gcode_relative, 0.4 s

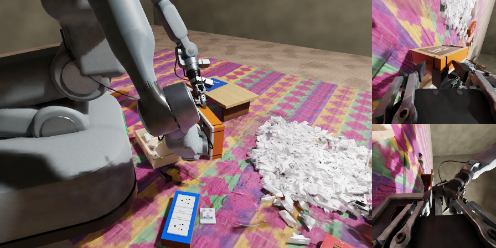R 338 134 147, 36 93 -2, -1 3 100, 28. L 394 130 140, 0 -71 -70, -1 -70 71, 64. Camera -5 -793 663, 28 81 -51, 95 -32 0

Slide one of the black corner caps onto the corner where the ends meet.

T1 G91 G1 X10.8 Y0.0 Z-0.3 A0.0 B0.0 C0.0 S0.0
T2 G91 G1 X0.0 Y0.0 Z0.0 A0.0 B0.0 C0.0 S57.6
